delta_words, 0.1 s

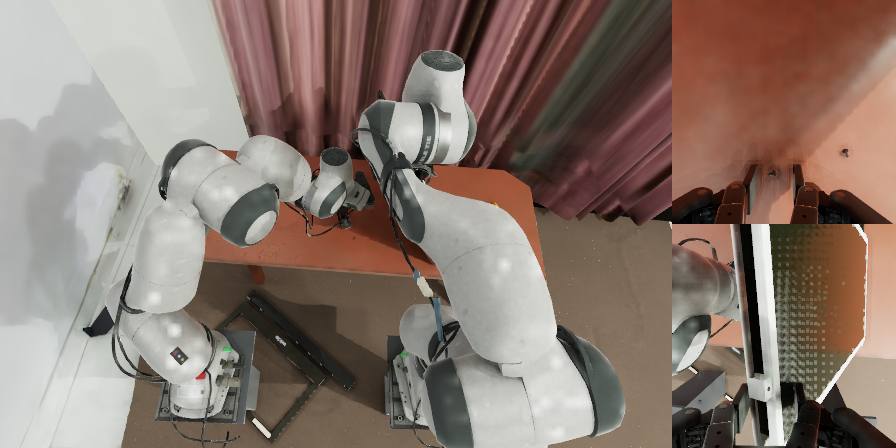R 147 777 513, -8 100 -2, 100 8 -2, 42. L 40 1152 620, 9 100 0, 29 -2 -96, 33. Camera 1171, 1 88 47, 100 -2 0

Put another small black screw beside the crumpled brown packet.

R left 3 up 5 away 11 tipaway 1 ccw 1 close 39 L right 2 down 7 away 3 tipaway 1 ccw 1 tipleft 1 open 1
